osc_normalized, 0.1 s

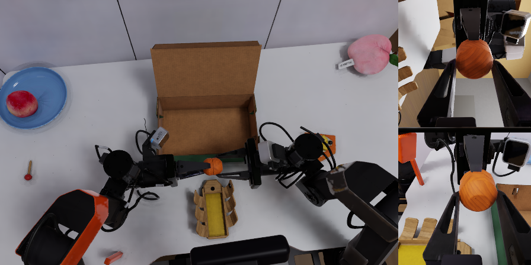R 245 -16 160, 2 100 1, 100 -2 0, 37. L 245 16 162, -1 -100 0, 0 0 100, 37. Camera 74 50 870, 34 -4 -94, -11 -99 0

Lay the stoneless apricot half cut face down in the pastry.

[0.001, -0.022, -0.005, 0.000, 0.000, 0.000, 0.44, -0.002, 0.022, 0.001, 0.000, 0.000, 0.000, 0.39]
